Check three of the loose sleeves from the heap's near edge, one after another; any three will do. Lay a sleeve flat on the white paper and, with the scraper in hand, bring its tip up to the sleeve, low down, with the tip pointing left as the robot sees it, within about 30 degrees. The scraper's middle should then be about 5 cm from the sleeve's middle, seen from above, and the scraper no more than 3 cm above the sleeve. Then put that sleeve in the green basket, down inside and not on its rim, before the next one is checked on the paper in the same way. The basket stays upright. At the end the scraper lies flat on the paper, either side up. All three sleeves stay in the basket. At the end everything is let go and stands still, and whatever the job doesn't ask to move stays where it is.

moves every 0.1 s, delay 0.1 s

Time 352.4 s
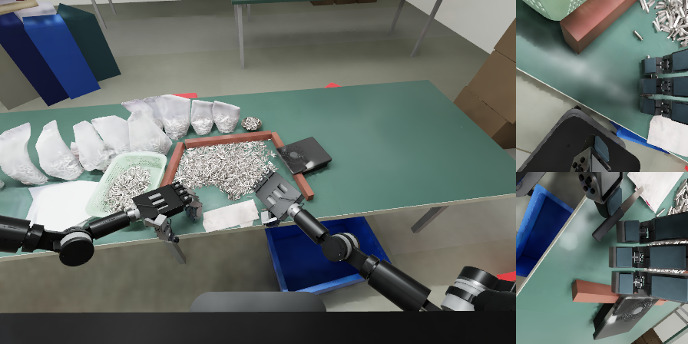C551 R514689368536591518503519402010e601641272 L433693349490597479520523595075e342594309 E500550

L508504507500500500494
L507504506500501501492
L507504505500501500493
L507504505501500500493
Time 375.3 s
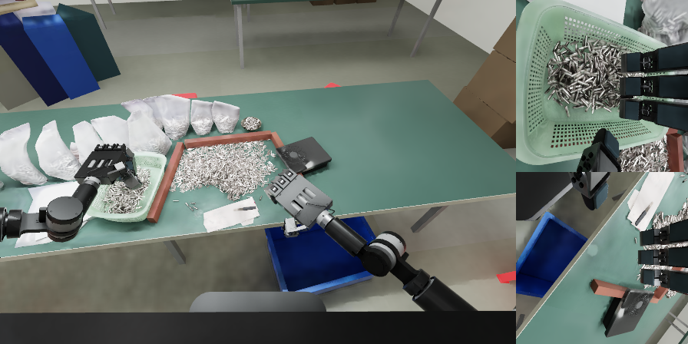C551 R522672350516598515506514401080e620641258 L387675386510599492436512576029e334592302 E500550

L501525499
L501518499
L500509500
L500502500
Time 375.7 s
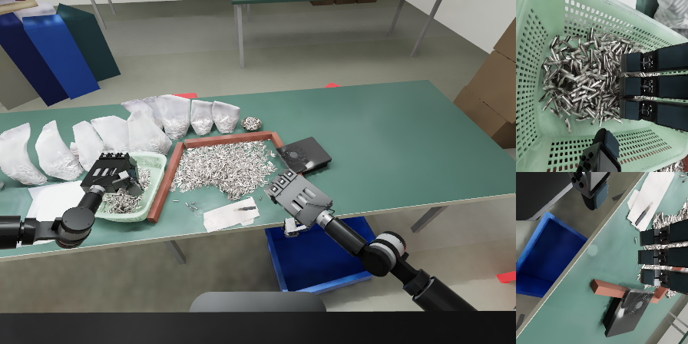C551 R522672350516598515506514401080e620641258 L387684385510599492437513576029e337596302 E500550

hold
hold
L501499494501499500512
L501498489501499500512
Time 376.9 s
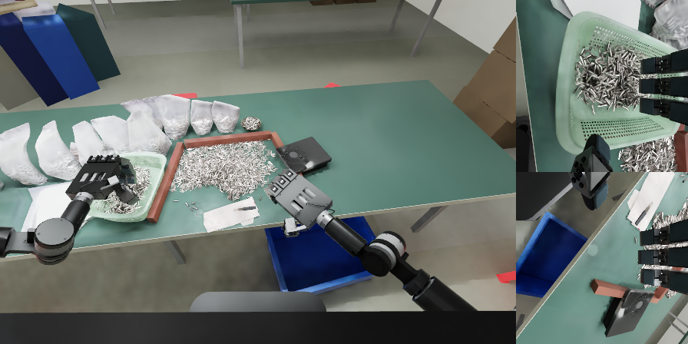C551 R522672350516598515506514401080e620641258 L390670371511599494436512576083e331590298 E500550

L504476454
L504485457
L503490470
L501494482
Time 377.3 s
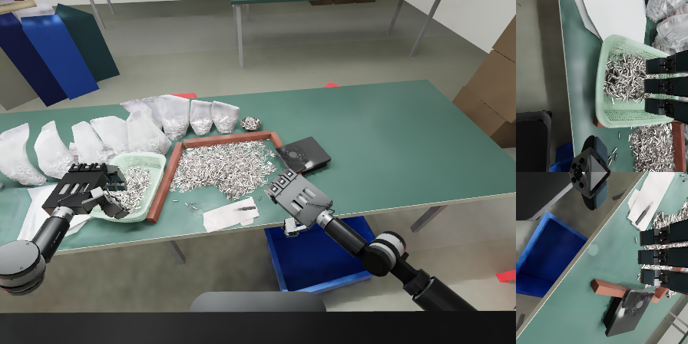C551 R522672350516598515506514401080e620641258 L392660351511599493436513576089e327586295 E500550

L501498491
L500500498
hold
hold
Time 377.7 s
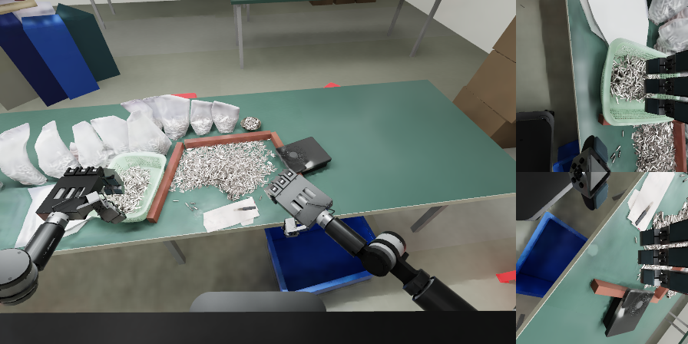C551 R522672350516598515506514401080e620641258 L391659349511599493436512575089e327586295 E500550

hold
hold
hold
hold
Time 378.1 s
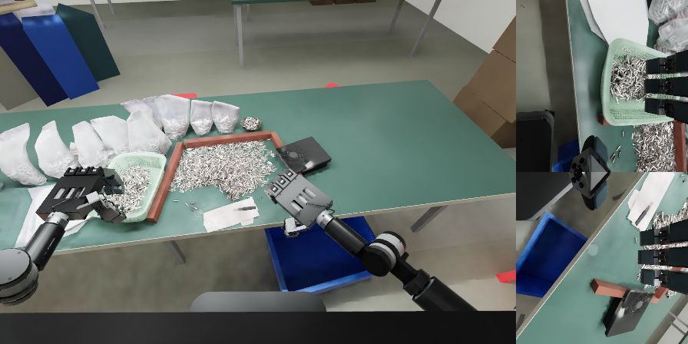C551 R522672350516598515506514401080e620641258 L391659349511599493436512575089e327586295 E500550

hold
hold
hold
hold
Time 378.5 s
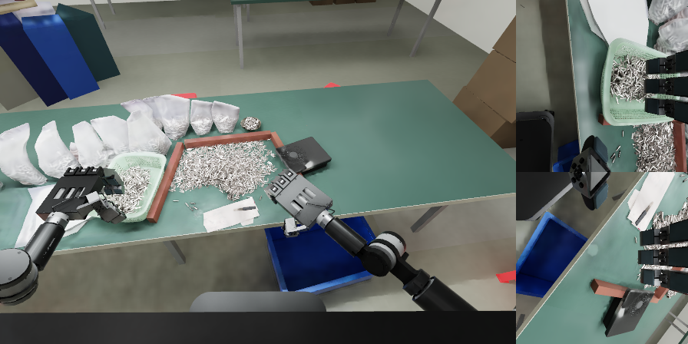C551 R522672350516598515506514401080e620641258 L391659349511599493436512575089e327586295 E500550

hold
hold
hold
hold
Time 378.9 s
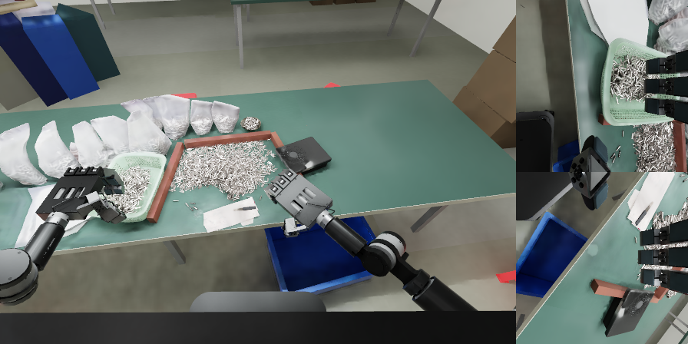C551 R522672350516598515506514401080e620641258 L391659349511599493436512575089e327586295 E500550

done
